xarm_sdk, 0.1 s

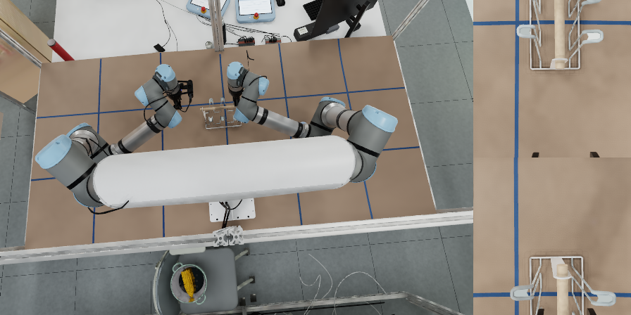R 493 -76 246, 0 -1 -100, -100 1 0, 44. L 492 228 279, 0 0 -100, -100 1 0, 50. Camera -160 -26 1645, 23 -2 -97, -9 -100 -1
right.set_servo_cartesian([493.1, -76.0, 246.2, 179.8, -0.5, -90.4])
right.set_gripper_position(426)
left.set_servo_cartesian([492.3, 227.7, 279.3, -179.9, -0.1, -90.7])
left.set_gripper_position(484)

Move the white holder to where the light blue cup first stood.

right.set_servo_cartesian([495.5, -6.3, 222.6, 179.8, -0.4, -90.5])
right.set_gripper_position(423)
left.set_servo_cartesian([489.8, 315.9, 296.5, -180.0, -0.1, -90.6])
left.set_gripper_position(487)
